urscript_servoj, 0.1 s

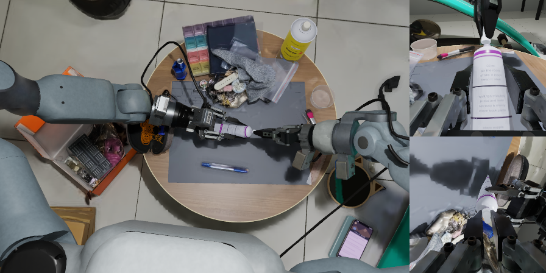R joints -110 -23 40 116 -64 22 26, 326 -136 127, 8 78 -61, -37 60 71, 10. L joints 160 52 -75 -98 -66 -37 20, 329 -98 101, -8 -98 -20, -100 9 0, 32. Camera 142 -20 1064, 17 2 -99, 12 -99 0
servoj([-1.9200, -0.4094, 0.7021, 2.0329, -1.1239, 0.3862, 0.4583]) # right
rq_move(229) # right
servoj([2.7878, 0.9060, -1.3062, -1.7046, -1.1488, -0.6372, 0.3442]) # left
rq_move(175) # left

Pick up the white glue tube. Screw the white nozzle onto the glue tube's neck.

servoj([-1.9339, -0.4176, 0.7109, 2.0346, -1.1186, 0.3787, 0.4519]) # right
rq_move(255) # right
rq_move(255) # left
